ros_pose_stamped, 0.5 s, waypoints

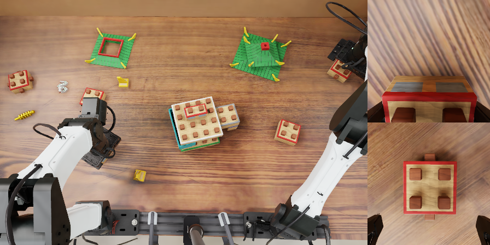R 495 -505 79, 28 -23 -93, -63 -78 0, 82. L 204 272 26, 5 11 -99, 85 -52 -1, 63. Camera -7 14 837, 36 2 -93, 2 -100 -1
right_pose: {position: {x: 0.4947, y: -0.5054, z: 0.0791}, orientation: {x: 0.926, y: -0.328, z: 0.175, w: 0.062}}
right_gripper: {position: 0.0817}
left_pose: {position: {x: 0.2043, y: 0.2722, z: 0.0257}, orientation: {x: -0.870, y: -0.489, z: -0.049, w: 0.036}}
left_gripper: {position: 0.0630}

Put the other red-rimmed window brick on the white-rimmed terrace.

right_pose: {position: {x: 0.4947, y: -0.5053, z: 0.0788}, orientation: {x: 0.927, y: -0.327, z: 0.175, w: 0.062}}
right_gripper: {position: 0.0828}
left_pose: {position: {x: 0.2107, y: 0.2673, z: 0.0714}, orientation: {x: -0.875, y: -0.480, z: -0.050, w: 0.038}}
left_gripper: {position: 0.0223}
